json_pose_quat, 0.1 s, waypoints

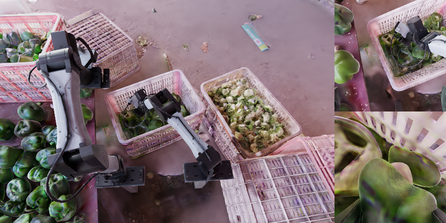R 471 162 126, 29 46 -84, 84 -55 0, 57. L 280 233 665, 47 -1 -88, -3 -100 -1, 98. Camera -180 -18 1202, 51 -1 -86, -6 -100 -2
{"right": {"position": [0.471, 0.162, 0.126], "rotation": [0.136, -0.844, -0.455, -0.248], "gripper": 0.057}, "left": {"position": [0.280, 0.233, 0.665], "rotation": [0.000, -0.969, 0.014, -0.245], "gripper": 0.098}}

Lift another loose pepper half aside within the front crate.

{"right": {"position": [0.469, 0.153, 0.168], "rotation": [0.131, -0.848, -0.451, -0.247], "gripper": 0.052}}
